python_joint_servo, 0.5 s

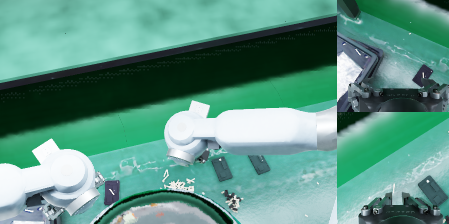R joints 17 50 -72 106 150 14 76, 445 -151 28, 23 -13 -96, -51 -86 0, 20. L joints -33 -42 78 -128 -160 -22 -81, 354 156 122, 22 12 -97, 46 -89 0, 101. Camera 14 3 1021, 51 -10 -85, -20 -98 0
right.servo_j([0.291, 0.876, -1.265, 1.848, 2.617, 0.250, 1.324])
right.gripper.move(0.020)
left.servo_j([-0.581, -0.736, 1.355, -2.239, -2.791, -0.385, -1.415])
left.gripper.move(0.101)

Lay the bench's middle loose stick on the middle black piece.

right.servo_j([0.298, 0.921, -1.264, 1.792, 2.661, 0.302, 1.332])
right.gripper.move(0.019)
left.gripper.move(0.103)
